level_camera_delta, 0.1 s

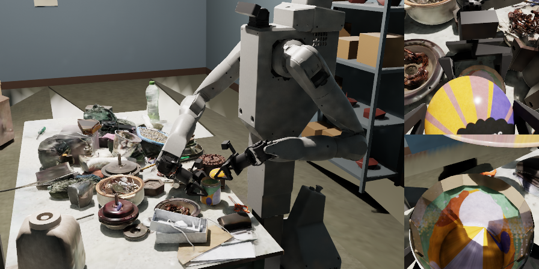R 25 863 1677, 87 42 -27, -30 0 -96, 84. L 75 764 1641, -76 57 31, 38 0 93, 87. Camera 912, 0 34 94, 100 0 0

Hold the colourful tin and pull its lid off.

R501497499500500501459 L521498493501504499459
